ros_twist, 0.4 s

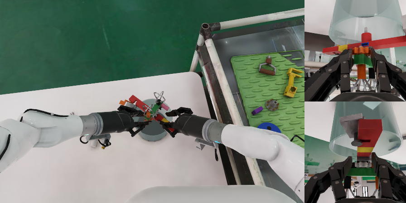R 546 -44 159, 41 57 -71, -79 61 3, 36. L 542 23 167, 33 -63 -70, 87 49 -2, 33. Camera 235 -3 1037, 40 1 -92, 2 -100 0

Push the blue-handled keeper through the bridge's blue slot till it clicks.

right_twist: {linear: {x: 0.001, y: 0.000, z: 0.001}, angular: {x: 0.00, y: 0.00, z: 0.00}}
right_gripper: {position: 0.036}
left_twist: {linear: {x: 0.000, y: 0.000, z: 0.000}, angular: {x: 0.00, y: 0.00, z: 0.00}}
left_gripper: {position: 0.000}
